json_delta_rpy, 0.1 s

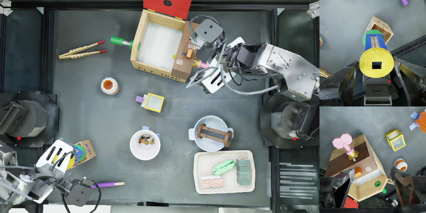R 130 -118 257, 9 37 -92, -72 66 19, 63. L -115 261 236, 7 2 -100, -87 50 -5, 55. Camera -8 -1 910, 6 0 -100, 1 -100 0

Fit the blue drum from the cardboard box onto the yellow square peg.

{"right": {"position": {"x": -2.5, "y": 6.4, "z": 3.9}, "rotation": {"roll": -0.5, "pitch": 1.2, "yaw": -1.6}, "grip": 1.00}, "left": {"position": {"x": 5.9, "y": -8.8, "z": 1.0}, "rotation": {"roll": -0.4, "pitch": -2.0, "yaw": 1.0}, "grip": 0.62}}
